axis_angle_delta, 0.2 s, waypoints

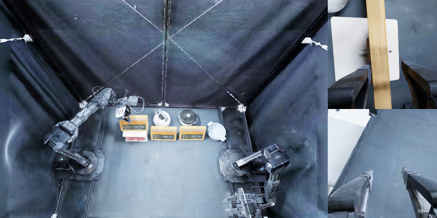R -227 -352 106, -11 92 -37, 95 21 23, 39. L 229 195 218, -29 -44 -85, -95 0 33, 40. Camera -215 15 1235, 45 -2 -89, 1 -100 2

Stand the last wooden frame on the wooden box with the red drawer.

right position: -0.1 0.0 0.1; rotation: -0.85 0.51 -0.08 0.2; gripper: 4.0
left position: 1.2 0.4 4.6; rotation: -0.63 0.74 -0.25 0.6; gripper: 4.0
